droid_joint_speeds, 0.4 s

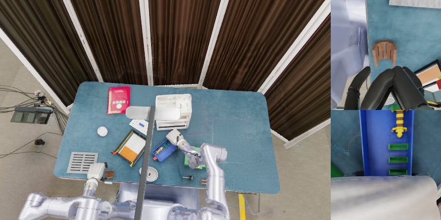R joints 83 -91 -17 -82 -35 45 -25, 425 -71 30, -20 8 -98, 71 70 -9, 84, tips -19 81 133, -31 148 144, -31 74 86, -43 74 67, -58 71 57. L joints -2 -78 8 -116 67 78 44, 202 317 60, 6 -49 -87, 99 11 1, 55, tips 24 89 127, 45 131 145, 34 77 77, 47 83 63, 62 81 51. Camera 10 -39 1320, 45 3 -89, 8 -100 1

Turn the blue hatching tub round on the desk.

[-0.09, -0.10, 0.04, 0.81, -1.71, -0.35, 1.21, 0.58, 0.000, 0.000, 0.000, 0.000, 0.000, 0.000, 0.000, 0.000, 0.000, 0.000, 0.000, 0.000, 0.000, 0.000, 0.000, 0.00, 0.01, -0.01, 0.00, -0.01, -0.01, -0.01, 0.36, 0.000, 0.000, 0.000, 0.000, 0.000, 0.000, 0.000, 0.000, 0.000, 0.000, 0.000, 0.000, 0.000, 0.000, 0.000]
